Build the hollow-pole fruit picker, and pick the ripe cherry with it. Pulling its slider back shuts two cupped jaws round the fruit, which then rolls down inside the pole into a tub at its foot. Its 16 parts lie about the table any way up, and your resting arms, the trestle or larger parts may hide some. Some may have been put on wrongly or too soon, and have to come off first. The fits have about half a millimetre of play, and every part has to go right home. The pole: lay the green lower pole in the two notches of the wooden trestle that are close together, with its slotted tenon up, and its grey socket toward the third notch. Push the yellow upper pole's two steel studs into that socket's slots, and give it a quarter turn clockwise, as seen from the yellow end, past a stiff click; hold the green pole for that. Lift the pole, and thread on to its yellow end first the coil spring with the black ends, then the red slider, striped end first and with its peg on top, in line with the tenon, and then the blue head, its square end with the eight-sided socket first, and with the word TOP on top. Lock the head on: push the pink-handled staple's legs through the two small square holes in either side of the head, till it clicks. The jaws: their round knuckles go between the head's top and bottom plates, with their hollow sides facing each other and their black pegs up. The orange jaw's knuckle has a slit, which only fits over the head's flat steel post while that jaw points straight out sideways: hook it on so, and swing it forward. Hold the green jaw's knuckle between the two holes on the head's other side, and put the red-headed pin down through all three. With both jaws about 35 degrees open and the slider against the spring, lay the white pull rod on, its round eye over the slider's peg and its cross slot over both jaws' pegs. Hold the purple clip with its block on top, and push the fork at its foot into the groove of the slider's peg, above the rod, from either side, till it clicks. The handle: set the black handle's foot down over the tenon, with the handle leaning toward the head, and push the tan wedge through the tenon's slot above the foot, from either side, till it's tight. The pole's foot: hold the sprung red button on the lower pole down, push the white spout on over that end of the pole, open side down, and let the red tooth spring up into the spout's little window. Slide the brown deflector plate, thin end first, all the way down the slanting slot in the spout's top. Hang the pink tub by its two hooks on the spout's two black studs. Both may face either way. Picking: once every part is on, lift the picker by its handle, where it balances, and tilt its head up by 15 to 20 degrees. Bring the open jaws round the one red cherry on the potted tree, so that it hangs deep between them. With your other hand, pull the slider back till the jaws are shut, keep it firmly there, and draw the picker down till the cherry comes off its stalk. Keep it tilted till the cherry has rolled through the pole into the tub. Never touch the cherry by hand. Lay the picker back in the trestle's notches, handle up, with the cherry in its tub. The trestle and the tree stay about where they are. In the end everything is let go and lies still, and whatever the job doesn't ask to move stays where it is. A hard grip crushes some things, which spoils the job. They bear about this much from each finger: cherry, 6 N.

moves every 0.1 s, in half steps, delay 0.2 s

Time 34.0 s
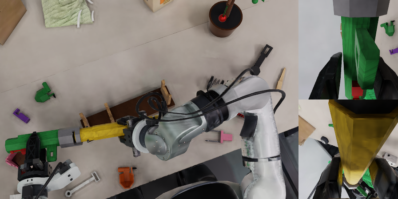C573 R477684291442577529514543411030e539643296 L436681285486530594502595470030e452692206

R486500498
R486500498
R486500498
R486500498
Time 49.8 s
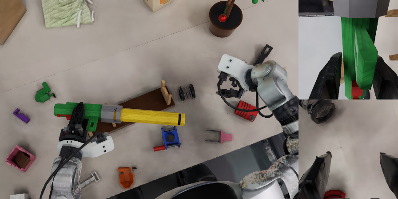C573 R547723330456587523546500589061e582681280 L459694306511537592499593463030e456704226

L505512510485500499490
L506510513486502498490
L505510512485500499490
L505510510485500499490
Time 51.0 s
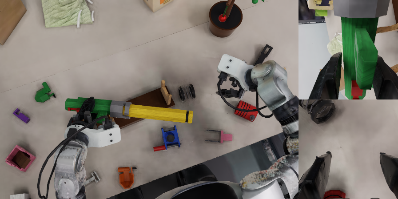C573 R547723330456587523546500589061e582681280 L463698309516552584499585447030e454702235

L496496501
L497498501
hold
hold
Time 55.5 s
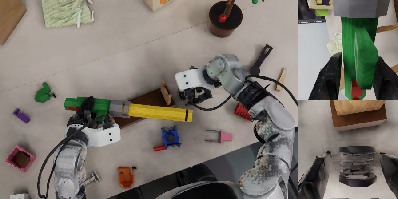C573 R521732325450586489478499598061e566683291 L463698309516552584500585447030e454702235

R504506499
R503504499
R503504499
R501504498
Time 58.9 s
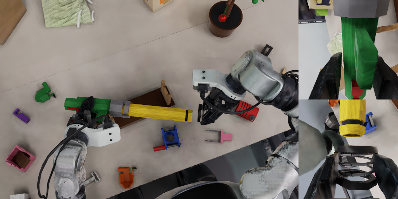C573 R527694298452579462515550585041e577660290 L463698309516552584500585447030e454702235

R497496501
R497496501
hold
hold
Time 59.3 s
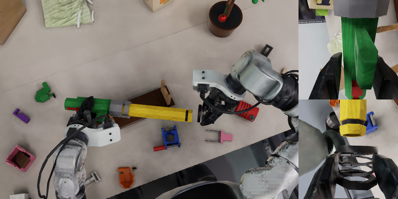C573 R527694298451579462515550585041e577659290 L463698309516552584500585447030e454702235

hold
hold
R495502496497500501490
R492506493
R489508490495500503490
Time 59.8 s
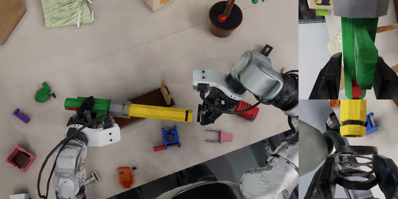C573 R527693298451579462515550585041e577660290 L463698309516552584500585447030e454702235

R491508489495500503490
R494504492e501494498
R497502495e503488497
R499502496
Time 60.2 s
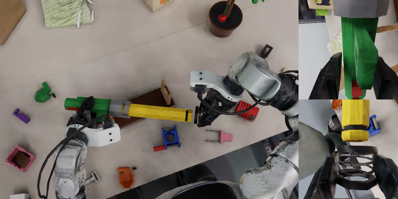C573 R525694297450577461515552584041e576661290 L463698309516552584500585447030e454702235

R501506496
hold
hold
hold
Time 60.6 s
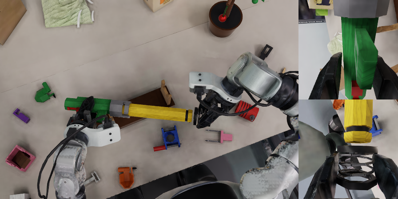C573 R525694296450577460514553584041e577660290 L463698309516552584500585447030e454702235

R500502500498500499506
hold
R497500501
R494500500
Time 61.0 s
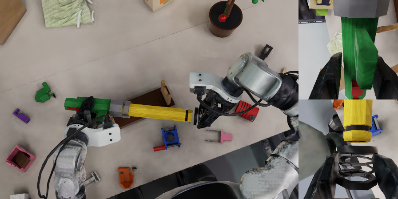C573 R525695296450577460515553583042e577659290 L463698309516552584499585447030e454702235

R493500502e496484501
R493500502e497480501
R494498500
R495504496
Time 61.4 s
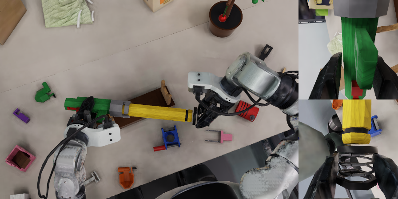C573 R524694297450577461514552584042e576659290 L463698309516552584499585447030e454702235

R494500500
R492500499
R491498501
R493498502
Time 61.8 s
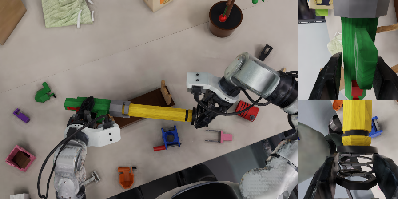C573 R523695296450577460514553583042e576657291 L463698309516552584499585447030e454702235

R489498503e492488504
R485498501e489486507
R483500501
R485502499
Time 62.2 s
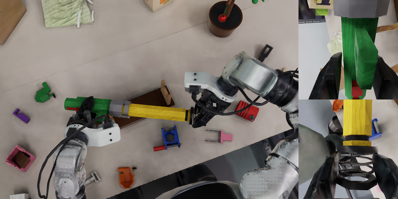C573 R522695297450577460514552584042e575657291 L462698309515552584499585447030e454702235

R483500501
R485500501
R484498503
R482498503
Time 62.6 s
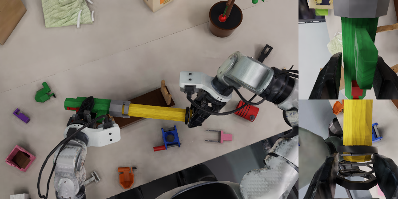C573 R519696297450577459515554583042e573656293 L462698309515552584499585447030e454702235

R482498503e487486506
R480498502e487484506
R479498500
R485502499
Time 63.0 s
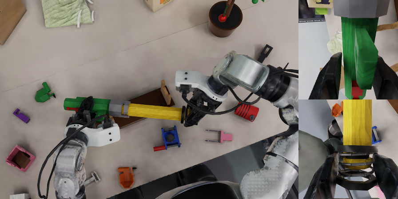C573 R517695297450577460514552584042e571656294 L462698309515552584500585447030e454702235

R483498501
R482498503
R485498501
R485498501
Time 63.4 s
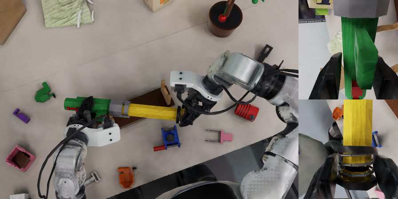C573 R514696297450577460514553583042e569655295 L462698309515552584499585447030e454702235

R480498502
R480498504e484486505
R478496503e484484505
R483498501
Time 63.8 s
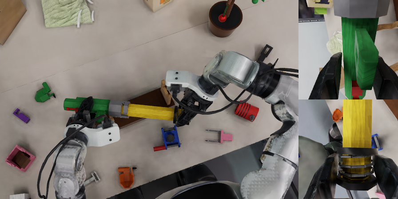C573 R511696298450577460515553583042e567655296 L462698309515552584500585447030e454702235

R485500499
R483498501
R482498503
R482498503
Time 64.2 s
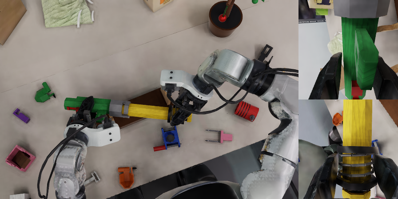C573 R509696298450577460515553583042e564654297 L462697309515552584499585447030e454702235

R482498503
R482498503
R484498503e484486503
R484496503e484486503
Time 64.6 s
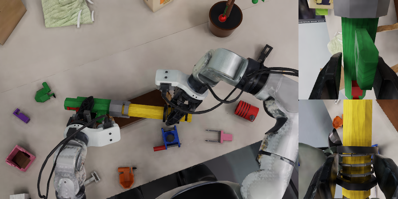C573 R506696298450577459514554583042e562654298 L462698309515552584499585447030e454702235

R482498503
R483500501
R482498503
R482496503
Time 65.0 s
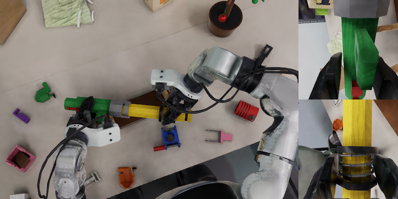C573 R504697299450577459515554583042e560653298 L462698309515552584499585447030e454702235

R482496503
R482496503
R482498503
R482498503
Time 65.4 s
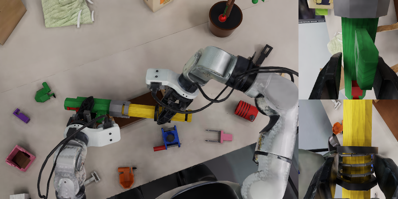C573 R501697299450577459515554583042e557654299 L462698309515552584499585447030e454702235

R482496503
R482496503
R485496501
R484498503
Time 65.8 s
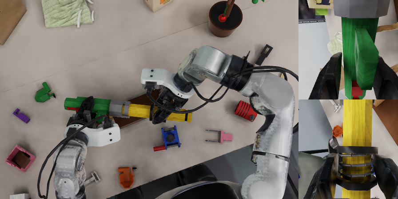C573 R498697299450576459515554583042e555654299 L462698309515552584499585447030e454702235

R482498503e481486500
R482496503e481486500
R483496501
R483498501
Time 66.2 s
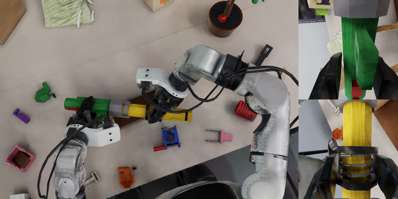C573 R496697300450577460515553583042e552653300 L462698309515552584499585447030e454702235

R482498503
R482498503
R482496503
R484496503
